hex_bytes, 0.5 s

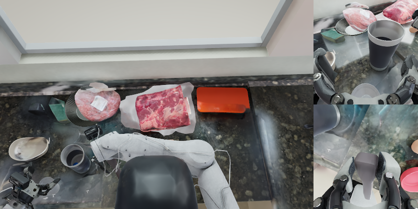R -210 1133 310, -17 97 15, 85 7 53, 40. L -449 1095 238, 45 12 88, 89 1 -46, 120. Camera 1262, 0 90 44, 100 0 0

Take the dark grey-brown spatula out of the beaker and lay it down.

6E5952A6C74356A948FFF798953874A128347BB000
